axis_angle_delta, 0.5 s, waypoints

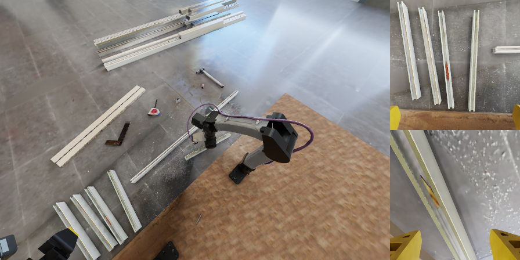R 251 -259 71, -4 -1 -100, 85 -53 -3, 57. L 272 356 325, 48 1 -88, 2 -100 0, 93. Camera 128 -32 729, 32 -30 -90, -68 -74 0

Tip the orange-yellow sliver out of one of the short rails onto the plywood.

right position: -0.9 0.2 0.5; rotation: 0.05 -0.10 0.99 18.9; gripper: 5.8
left position: 0.0 0.0 0.0
